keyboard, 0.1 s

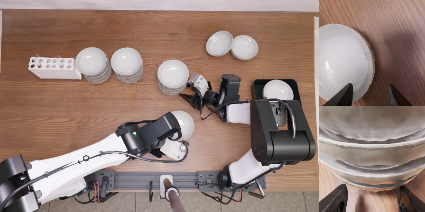R 110 746 282, -77 47 44, 51 2 86, 50. L 36 699 83, 42 90 12, -39 29 -87, 37. Camera 785, 1 96 28, 100 -1 0

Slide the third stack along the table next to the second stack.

R> a7 f1 w4
